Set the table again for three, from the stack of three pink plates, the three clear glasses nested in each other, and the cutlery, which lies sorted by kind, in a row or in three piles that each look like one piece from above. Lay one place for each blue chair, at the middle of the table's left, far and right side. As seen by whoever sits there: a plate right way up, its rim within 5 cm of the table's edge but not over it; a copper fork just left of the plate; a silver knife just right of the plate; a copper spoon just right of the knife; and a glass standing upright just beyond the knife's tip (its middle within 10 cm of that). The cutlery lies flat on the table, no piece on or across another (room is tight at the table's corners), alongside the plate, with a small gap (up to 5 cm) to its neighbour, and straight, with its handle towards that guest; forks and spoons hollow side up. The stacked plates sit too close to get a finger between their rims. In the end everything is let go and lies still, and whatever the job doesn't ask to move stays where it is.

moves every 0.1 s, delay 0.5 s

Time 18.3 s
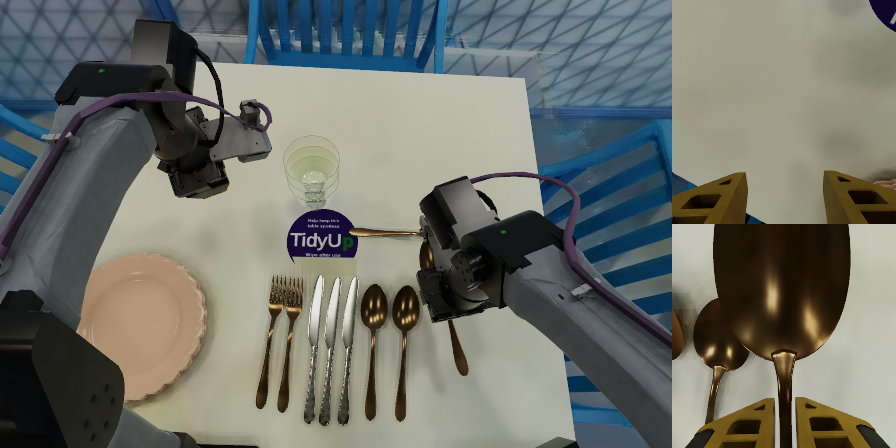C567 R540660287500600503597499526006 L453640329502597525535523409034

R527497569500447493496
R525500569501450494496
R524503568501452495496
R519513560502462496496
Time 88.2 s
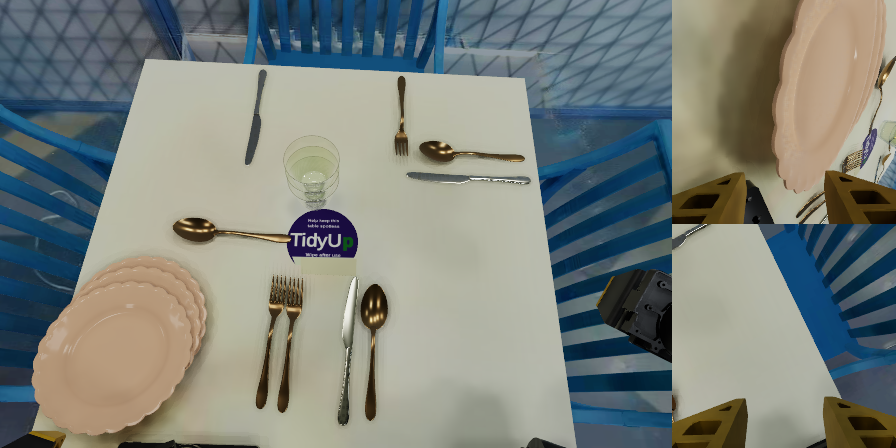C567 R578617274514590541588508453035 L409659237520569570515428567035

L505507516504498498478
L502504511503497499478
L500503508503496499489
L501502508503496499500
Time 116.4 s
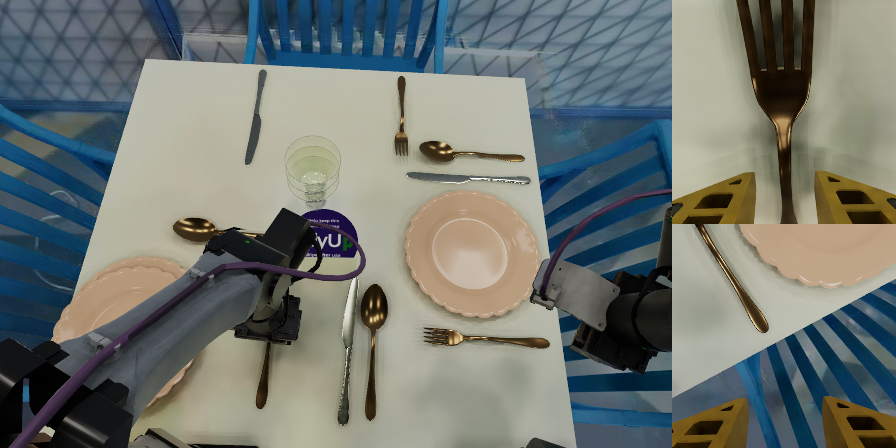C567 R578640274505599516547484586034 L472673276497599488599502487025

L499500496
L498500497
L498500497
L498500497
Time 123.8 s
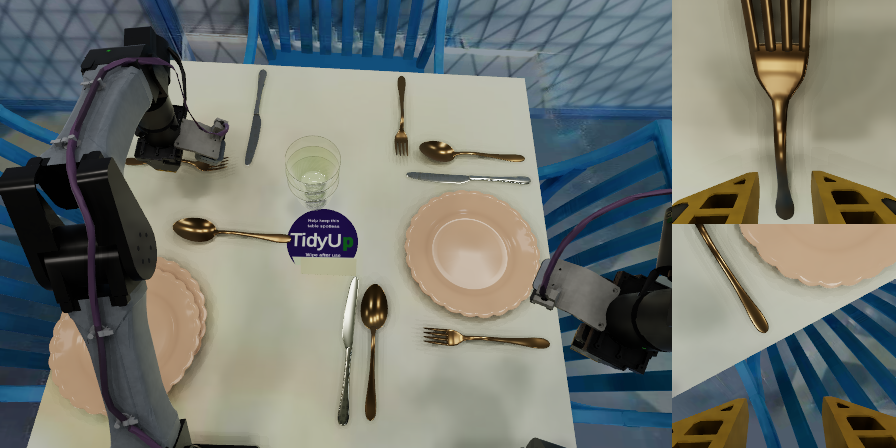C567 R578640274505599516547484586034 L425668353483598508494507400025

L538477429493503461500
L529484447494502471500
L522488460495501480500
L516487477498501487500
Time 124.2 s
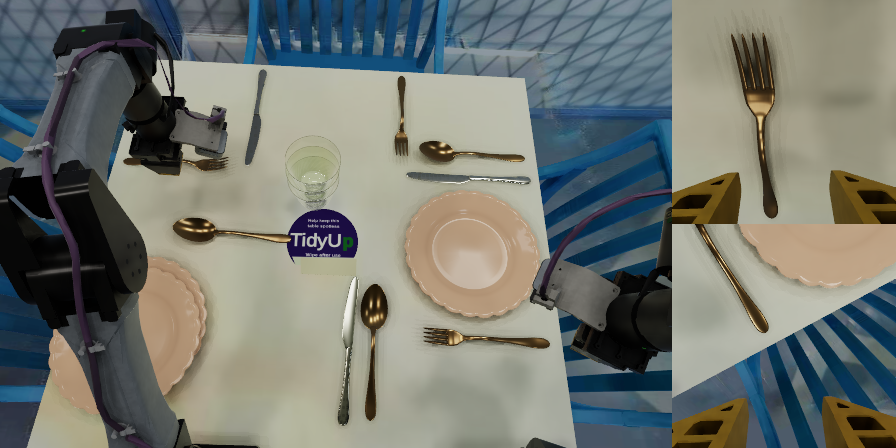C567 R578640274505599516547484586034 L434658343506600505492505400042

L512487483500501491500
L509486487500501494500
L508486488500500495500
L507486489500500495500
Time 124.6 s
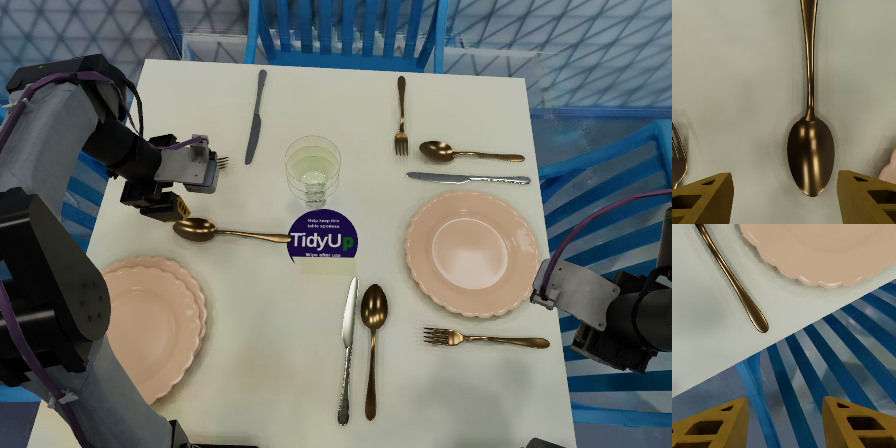C567 R578640274505599516547484586034 L442655324536593496492499400048

L507486488500500495500
L506488490500500496500
L504493492499500497500
L502499496
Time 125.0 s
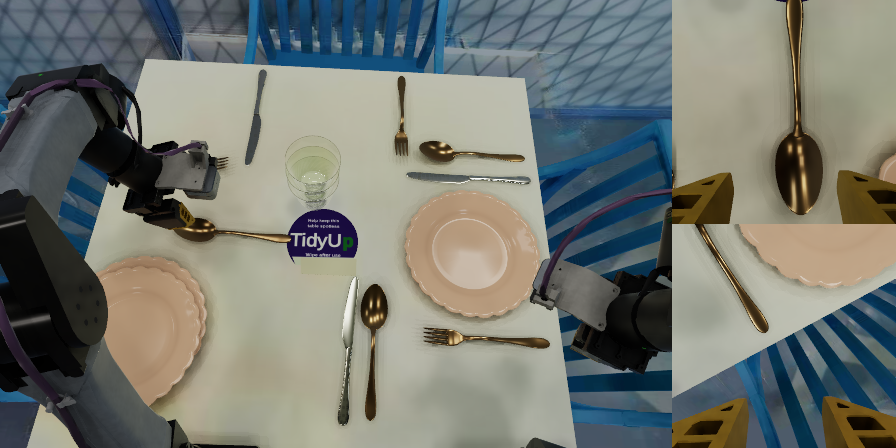C567 R578640274505599516547484586034 L444655322541591495491498400048

L501502497
L500502499
L500503500
L499502500
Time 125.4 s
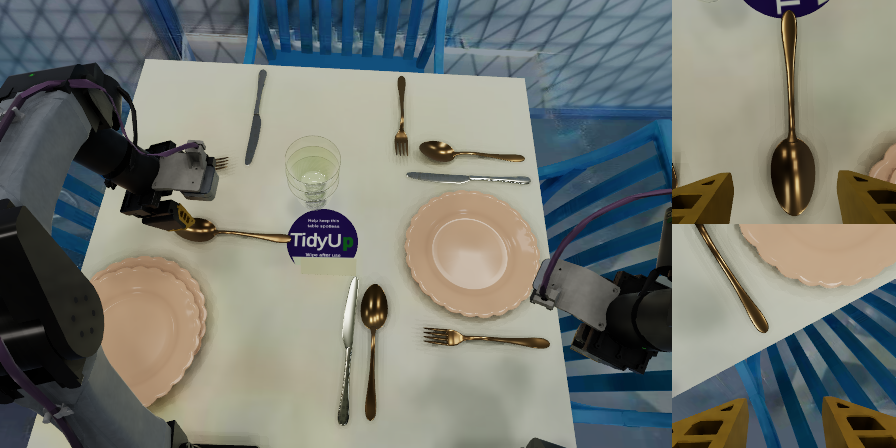C567 R578640274505599516547484586034 L445651320544590496491500400048

L500502501
L500502501
L499502501
L499502501
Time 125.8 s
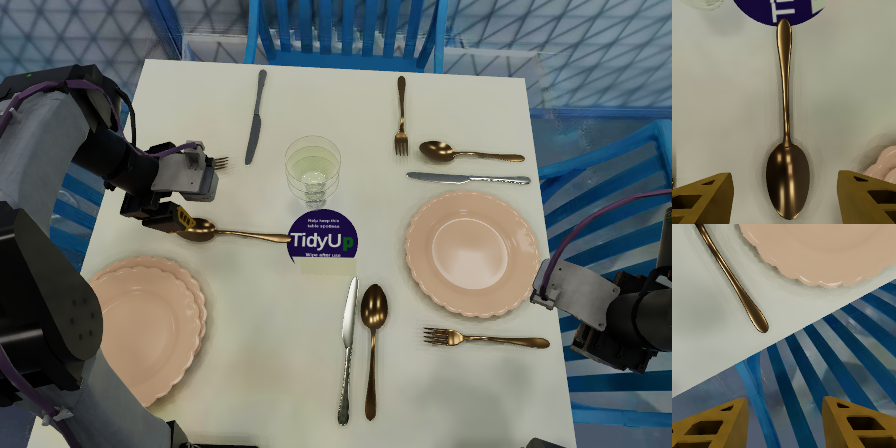C567 R578640274505599516547484586034 L446651319545589495491499400048

L500502501
L500502501
hold
L502510506503499501500
L504518512505498501500
L513535513506498501483
L520545515508497501483
L524550511506499501485
L524547510505500501493
L515536510504499500500
L509532505501499500500
L505522505
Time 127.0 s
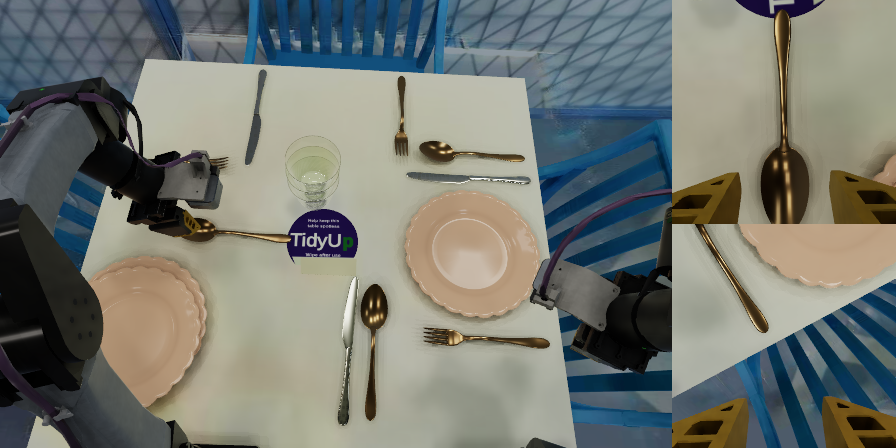C567 R578640274505599516547484586034 L447658318545589495492499400036

L505514506
L505509507
L505508506
L505508505
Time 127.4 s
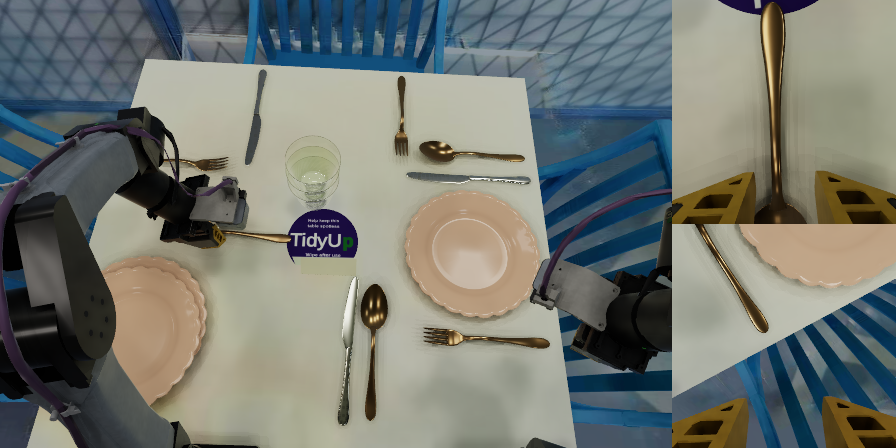C567 R578640274505599516547484586034 L453670317544590495491499400026

L505508504
L504507503
L504505502
L502502501
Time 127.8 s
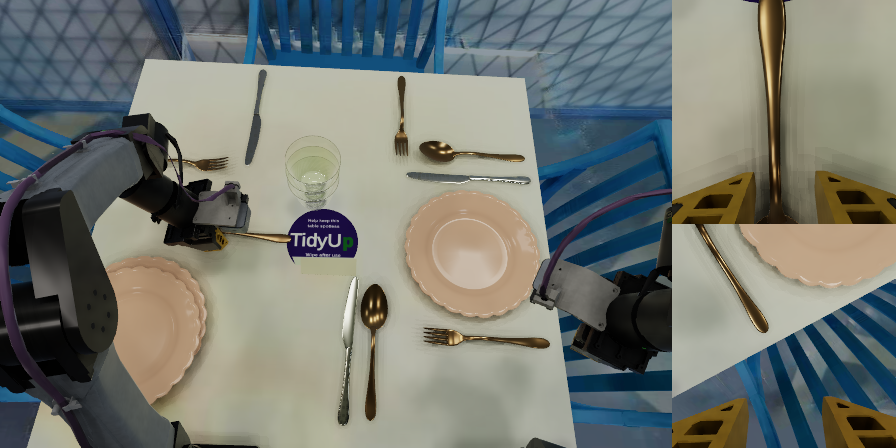C567 R578640274505599516547484586034 L453672317544590495491499400026

hold
hold
hold
hold
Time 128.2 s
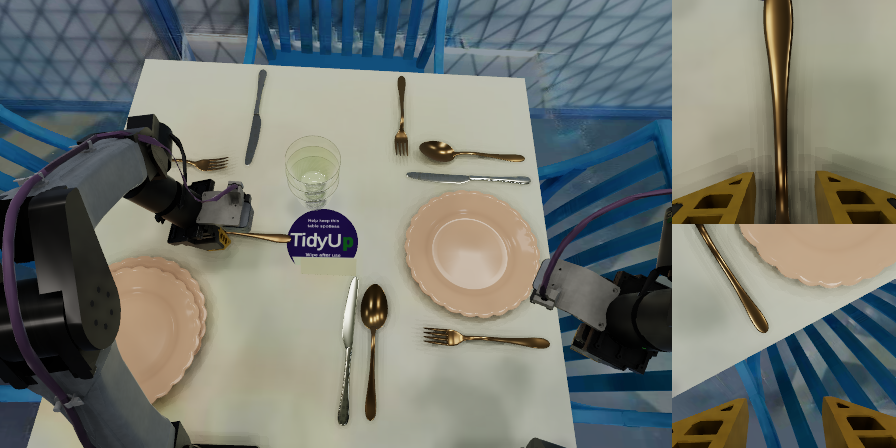C567 R578640274505599516547484586034 L453674318544590496492499400026

L500500500499500499475
L500500500500500499475
L500500500500500500492
L499500500500500500495
L499500500500500500495
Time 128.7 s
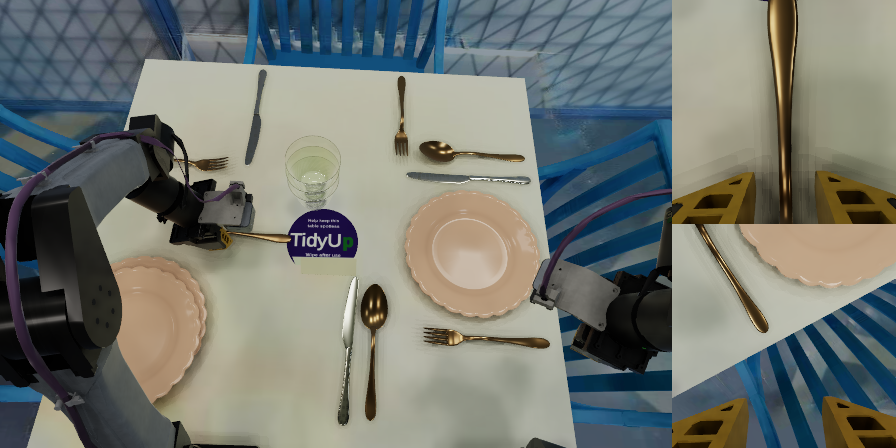C567 R578640274505599516547484586034 L454675318544590496492500400026

L500500500500500500495
L498493495497500500495
L496486491495501499495
L491470493495499499495
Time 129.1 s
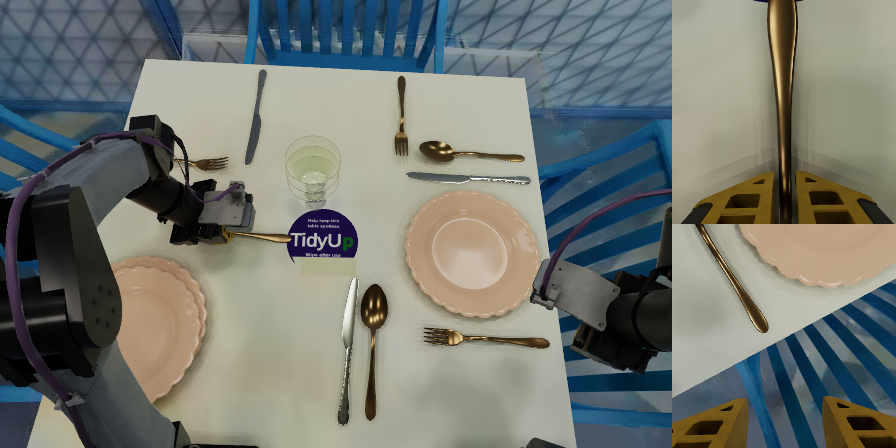C567 R578640274505599516547484586034 L454675318545589496492500400006

L487455498496497499495
L473451519499485500495
L462452534501473501495
L456463551502458501495
L456475561501448500495
L466487567500443499495
L472493574501441499495
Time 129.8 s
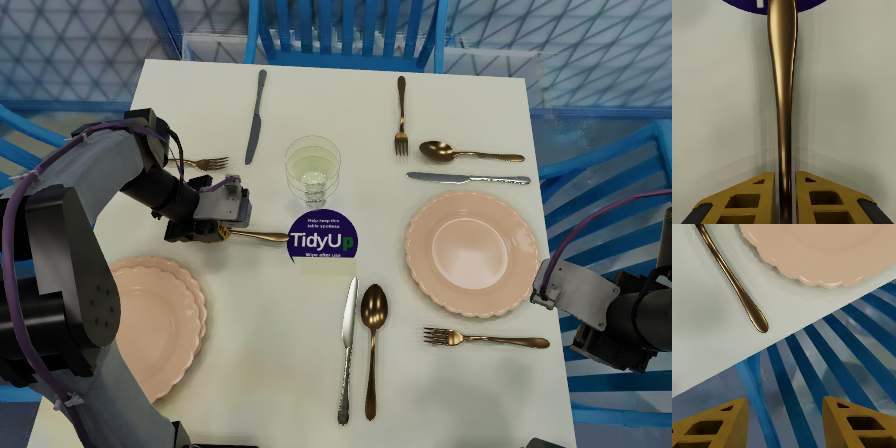C567 R578640274505599516547484586034 L453669318545589493494495400006

L479492575503439500495
L481489577504438502495
L493488577504440503495
L500487579505441504495
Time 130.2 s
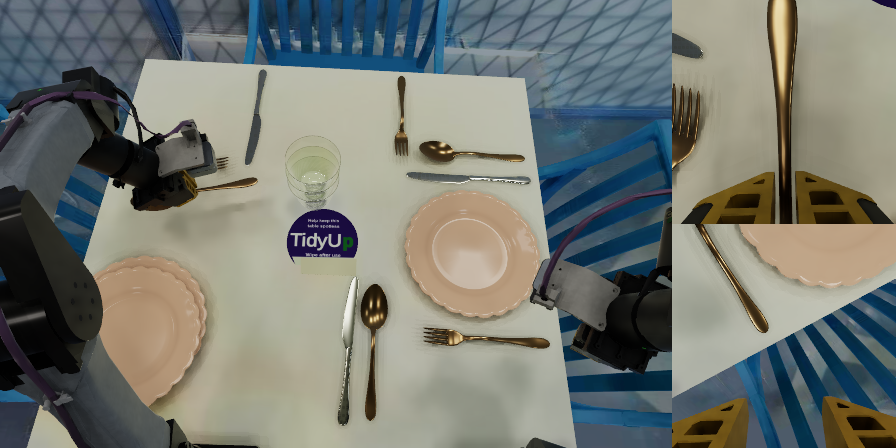C567 R578640274505599516547484586034 L440659333543590512532498405006

L509491575505446505495
L514494570506451505495
L514500562508463505495
L512506552508473505495
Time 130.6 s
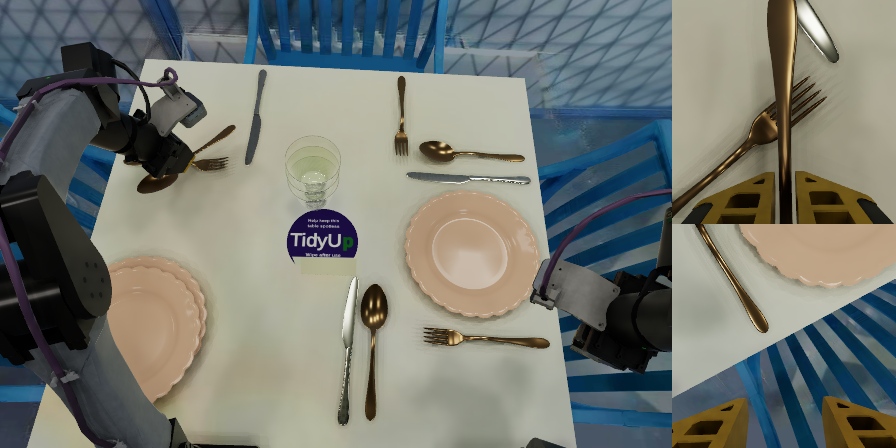C567 R578640274505599516547484586034 L435661350532590528578492437006

L502512539507483504495
L494515531507489505495
L488513523506493505495
L488508522507495505495
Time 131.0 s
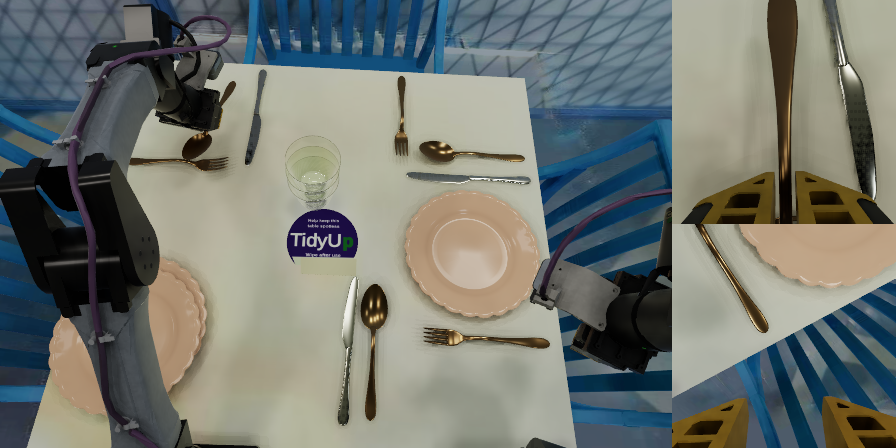C567 R578640274505599516547484586034 L443663371514591538597494477006

L489497521508496505495
L489496517507496505495
L488495514506496506495
L488495513506496506495
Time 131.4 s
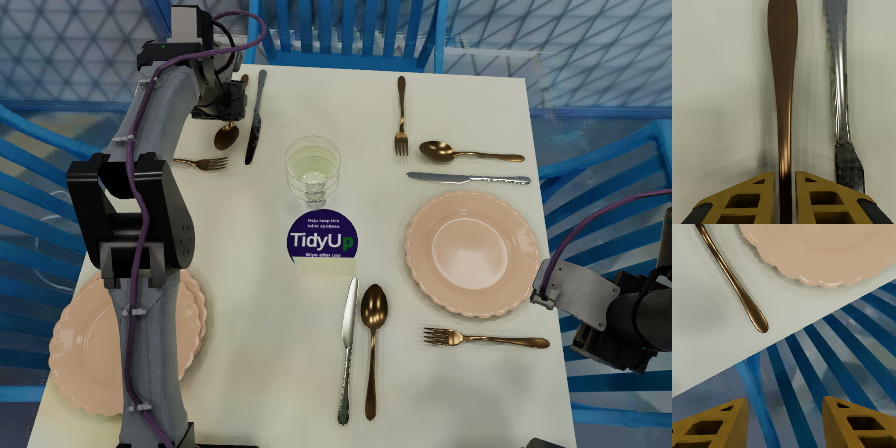C567 R578640274505599516547484586034 L448673380510591539599494490006

L489495513506496505495
L488495513506496505495
L490495512505496505495
L492494510504497504495
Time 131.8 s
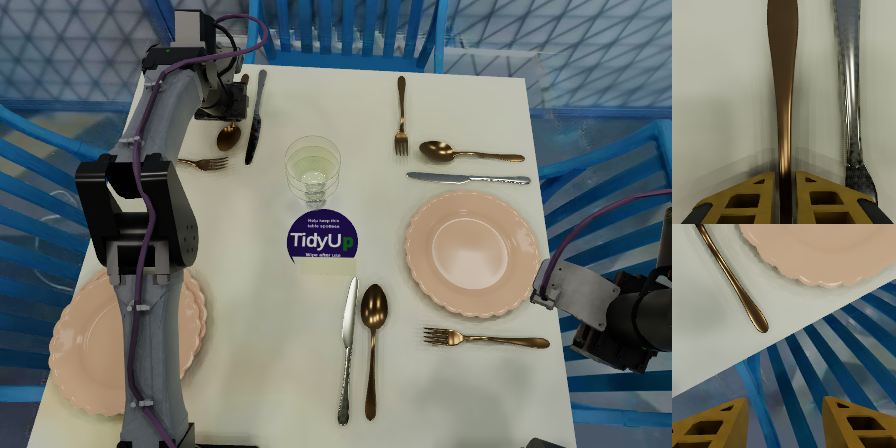C567 R578640274505599516547484586034 L448674382509591541599494490006

L494495508504498503495
L497496505
L499496503
L501497500
L501498499
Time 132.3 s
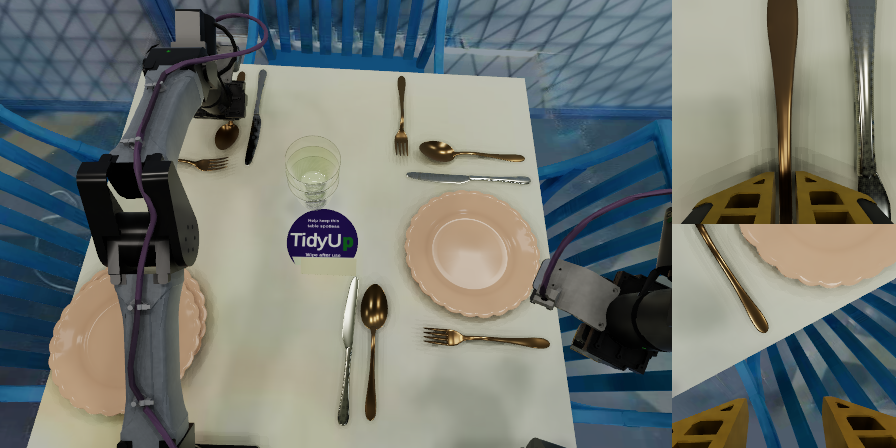C567 R578640274505599516547484586034 L447675383505590543600498493006

L501499498
L501498498
L501497498
L501498498
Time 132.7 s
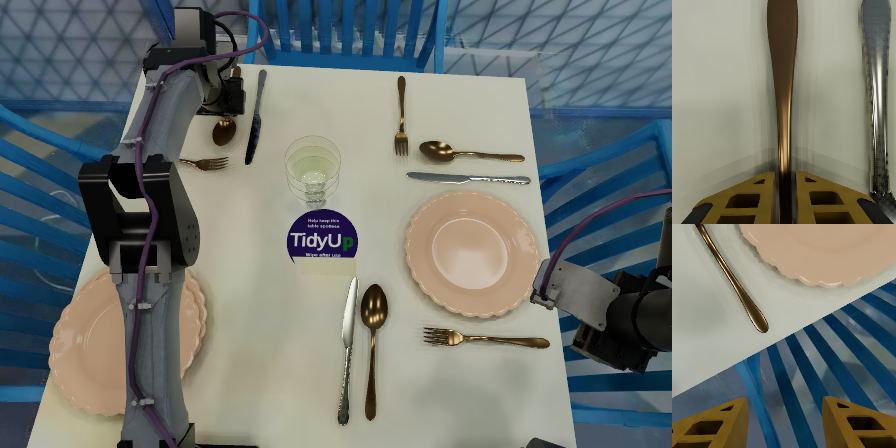C567 R578640274505599516547484586034 L445674385502589545600500494006

L501498498
L501498498
L501498498
L501498498
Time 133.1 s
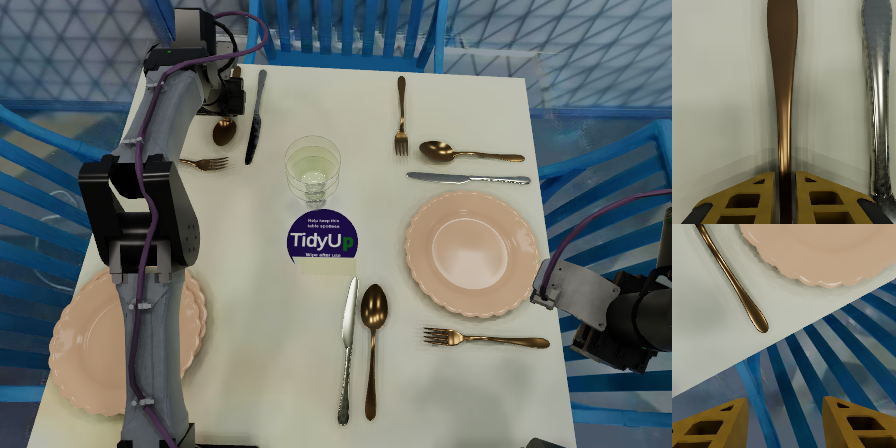C567 R578640274505599516547484586034 L445674385502589546600500494006

L500498498499500499514
L500498498499500499511
L500498498499500500508
L501497499
L501497499
